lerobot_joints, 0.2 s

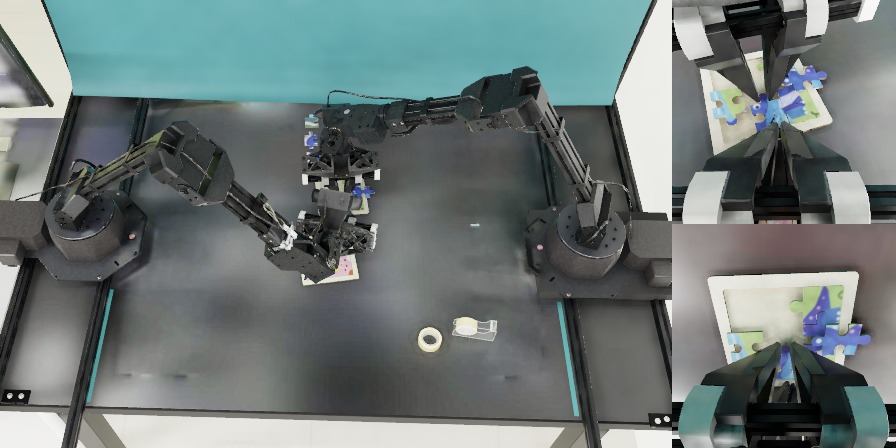R joints -17 35 -6 0 62 67, 137 -10 15, 0 -2 -100, 10 -99 2, 6. L joints -13 46 4 -107 -72 42, 86 -17 16, 89 -18 -42, -19 -98 3, 0. Camera -773 -23 1254, 56 1 -83, 3 -100 0
{"right_j1.pos": -17.4, "right_j2.pos": 34.8, "right_j3.pos": -5.6, "right_j4.pos": -0.2, "right_j5.pos": 62.0, "right_j6.pos": 67.5, "right_grip.pos": 10, "left_j1.pos": -12.7, "left_j2.pos": 45.8, "left_j3.pos": 3.7, "left_j4.pos": -107.2, "left_j5.pos": -71.5, "left_j6.pos": 41.6, "left_grip.pos": 0}

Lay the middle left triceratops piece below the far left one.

{"right_j1.pos": -17.4, "right_j2.pos": 33.6, "right_j3.pos": -5.6, "right_j4.pos": 0.0, "right_j5.pos": 62.2, "right_j6.pos": 67.3, "right_grip.pos": 0, "left_j1.pos": -12.8, "left_j2.pos": 46.4, "left_j3.pos": 4.2, "left_j4.pos": -108.8, "left_j5.pos": -70.9, "left_j6.pos": 41.9, "left_grip.pos": 0}
